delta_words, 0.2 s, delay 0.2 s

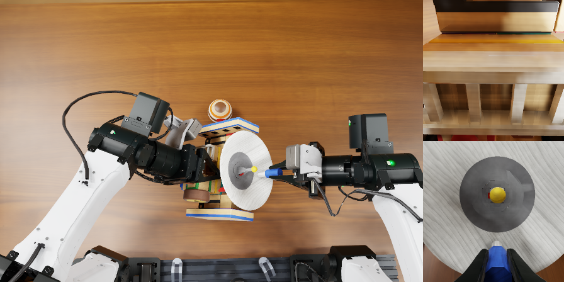R 127 699 160, -87 48 9, 7 -4 100, 17. L -15 728 161, 72 69 -11, 68 -73 -9, 63. Camera 903, 0 95 31, 100 0 0

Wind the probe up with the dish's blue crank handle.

R up 6 away 22 tipaway 1 ccw 1 tipright 1 close 15 L right 2 near 5 cw 1 tipright 1 close 11
